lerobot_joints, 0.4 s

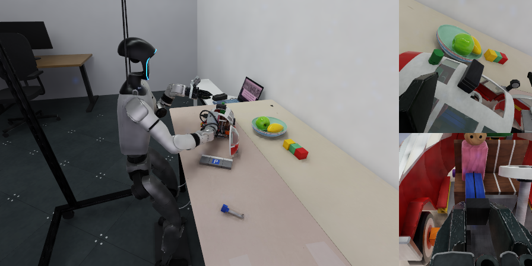R joints -49 -24 42 27 35 0 27, 362 46 55, 45 86 -24, 89 -46 0, 18. L joints -31 24 18 -34 -90 57 47, 350 118 195, 94 -29 -18, -16 -84 52, 81. Camera 69 -845 587, 20 83 -53, 97 -23 0
{"right_j1.pos": -48.8, "right_j2.pos": -24.4, "right_j3.pos": 42.4, "right_j4.pos": 26.6, "right_j5.pos": 35.3, "right_j6.pos": -0.1, "right_j7.pos": 26.9, "right_grip.pos": 22, "left_j1.pos": -30.7, "left_j2.pos": 24.1, "left_j3.pos": 18.2, "left_j4.pos": -34.0, "left_j5.pos": -90.1, "left_j6.pos": 57.3, "left_j7.pos": 46.9, "left_grip.pos": 99}

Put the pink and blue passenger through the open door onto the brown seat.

{"right_j1.pos": -49.0, "right_j2.pos": -23.5, "right_j3.pos": 42.6, "right_j4.pos": 28.9, "right_j5.pos": 34.9, "right_j6.pos": -1.5, "right_j7.pos": 27.4, "right_grip.pos": 40, "left_j1.pos": -30.7, "left_j2.pos": 24.1, "left_j3.pos": 18.2, "left_j4.pos": -34.0, "left_j5.pos": -90.1, "left_j6.pos": 57.3, "left_j7.pos": 46.9, "left_grip.pos": 100}
